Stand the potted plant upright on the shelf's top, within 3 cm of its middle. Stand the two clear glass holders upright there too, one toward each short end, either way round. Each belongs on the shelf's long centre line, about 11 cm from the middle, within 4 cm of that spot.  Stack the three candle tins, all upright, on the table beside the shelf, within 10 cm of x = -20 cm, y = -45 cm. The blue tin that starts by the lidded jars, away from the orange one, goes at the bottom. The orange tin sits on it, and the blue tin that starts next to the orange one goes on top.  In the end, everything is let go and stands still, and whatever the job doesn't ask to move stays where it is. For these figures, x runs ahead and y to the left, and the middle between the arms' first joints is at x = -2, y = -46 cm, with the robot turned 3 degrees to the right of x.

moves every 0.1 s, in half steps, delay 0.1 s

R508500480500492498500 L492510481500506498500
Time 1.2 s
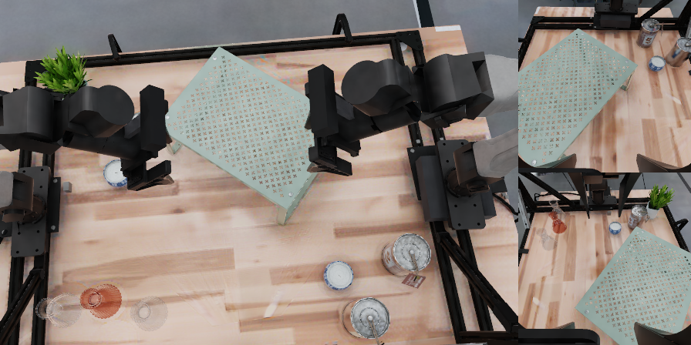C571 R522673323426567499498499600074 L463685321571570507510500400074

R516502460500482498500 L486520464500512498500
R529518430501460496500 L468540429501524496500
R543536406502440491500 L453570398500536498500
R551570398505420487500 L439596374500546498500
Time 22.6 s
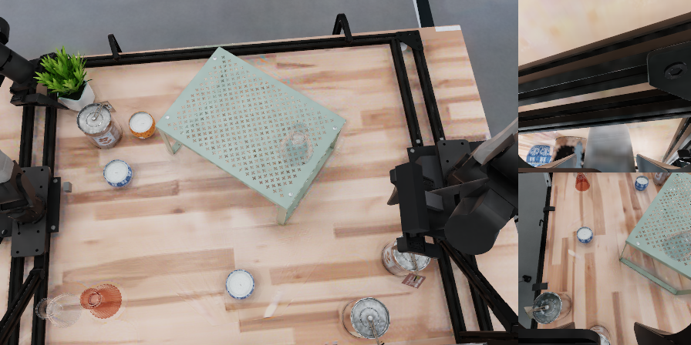C571 R558684292435576500500500600074 L392735382551585488523500597074

L498500511
L500498508
L499498506
L501498504
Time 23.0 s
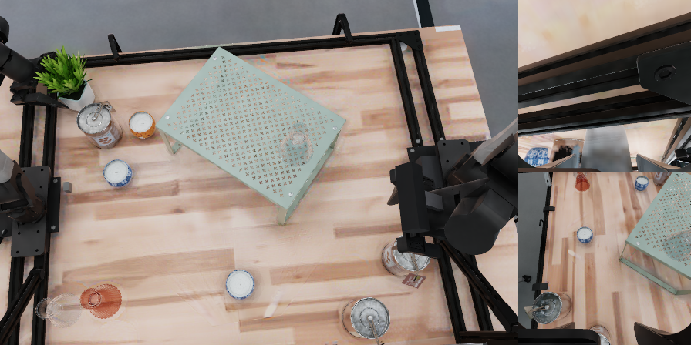C571 R558684292435576500500500600074 L392735383551585489523499597074

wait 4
L498498502500498500495
L498498502500498500495
L498498502500500500492
L498498502500500500492
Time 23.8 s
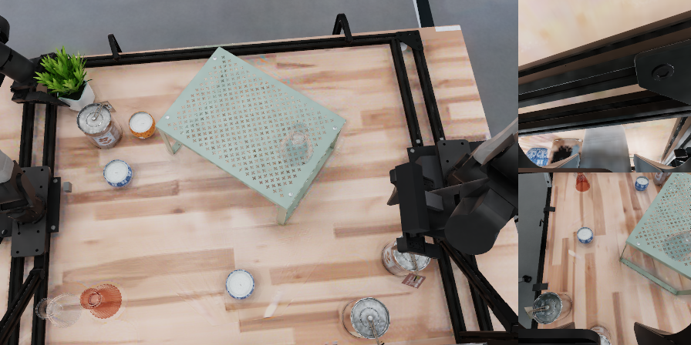C571 R558684292435576499500501600074 L392735383551585490523498597065

L498498502500500500492
L498498500500500500492
L498498500500500500492
L498498500500500500492
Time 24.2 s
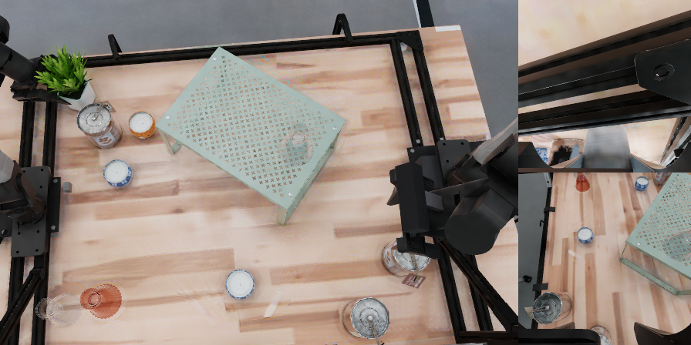C571 R558684292435576499500501600074 L392735383552585490522498597052

L498498500500500500492
L498498500500500500492
L498498500500500500492
L498498500500500500495
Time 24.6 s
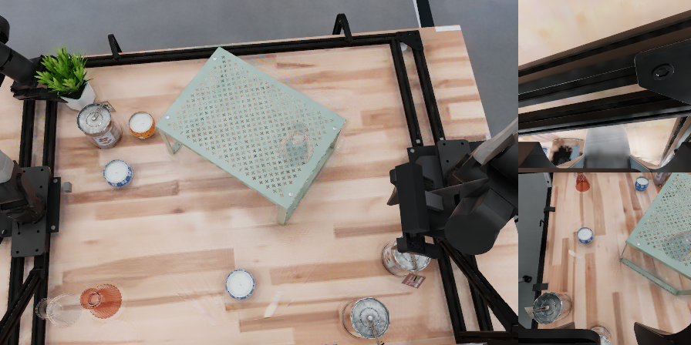C571 R558684292435576499500501600074 L392735383552585490522498597048

L498498500500500500495
L500500500500500500506
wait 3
L500484498500500500504
L500470498
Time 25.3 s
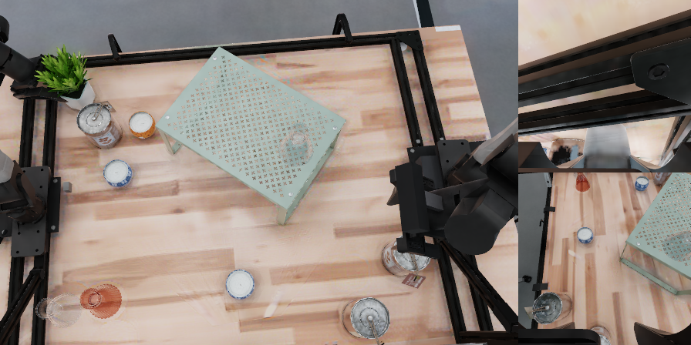C571 R558684292435576499500501600074 L392735383551585490522498597048

L500438498
L501408496
L516370488
L528342479
